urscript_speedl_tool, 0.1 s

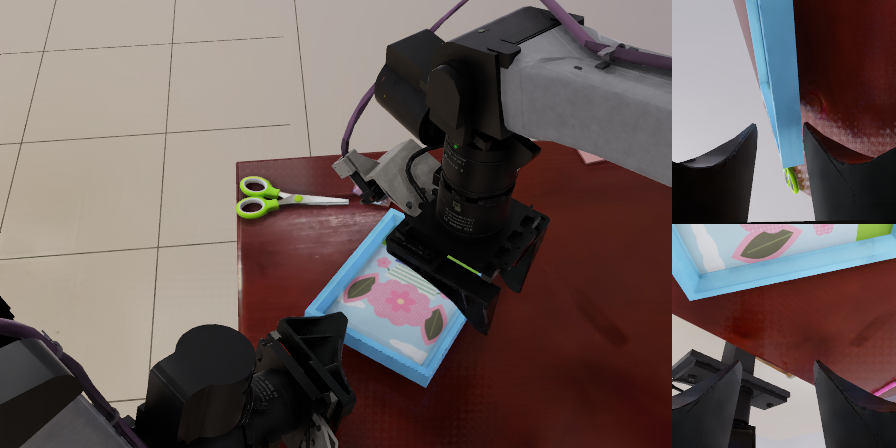R 141 546 337, 3 100 -3, 63 0 78, 54. L -1 603 327, 76 36 55, -26 93 -25, 33. Camera 653, 0 79 61, 100 0 0

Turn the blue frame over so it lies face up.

speedl(in_tool([-0.004, 0.001, -0.005, 0.00, 0.00, 0.00]), a=5) # right
rq_move(96) # right
speedl(in_tool([0.004, -0.005, -0.011, -0.01, -0.03, 0.02]), a=5) # left
rq_move(155) # left
